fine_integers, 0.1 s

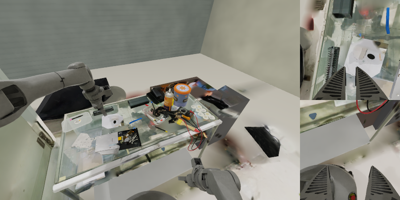R 331 -226 -191, 33 0 -95, 0 -100 0, 119. L 640 333 64, 22 -3 -98, -83 -53 -17, 29. Base. Camera 52 24 655, 78 0 -63, 0 -100 1
33123,-22561,-19104,-30972,-4,-5186,11921,63981,33266,6435,-26596,14796,-3179,2853,0,0,0

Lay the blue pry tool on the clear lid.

33129,-22556,-19092,-30976,-8,-5185,11921,63521,27318,6069,-26886,15229,-2820,2928,-1,1,-2
